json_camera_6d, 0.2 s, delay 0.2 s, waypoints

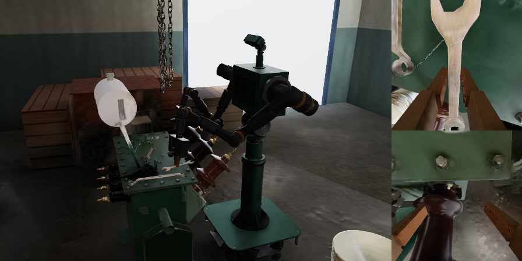R -133 -8 2340, -27 93 25, -31 -33 89, 72. L -103 180 1841, -11 98 19, -55 -22 80, 14. Camera 838, 0 -94 -34
{"right": {"position": [-0.133, -0.008, 2.340], "rotation": [-0.913, -0.164, -0.374, -0.307, -0.327, 0.894], "gripper": 0.072}, "left": {"position": [-0.103, 0.180, 1.841], "rotation": [-0.827, 0.021, -0.562, -0.552, -0.219, 0.804], "gripper": 0.014}}

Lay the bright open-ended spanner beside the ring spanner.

{"right": {"position": [-0.134, -0.009, 2.342], "rotation": [-0.913, -0.164, -0.374, -0.307, -0.328, 0.893], "gripper": 0.072}, "left": {"position": [-0.101, 0.201, 1.847], "rotation": [-0.832, 0.016, -0.555, -0.545, -0.213, 0.811], "gripper": 0.028}}
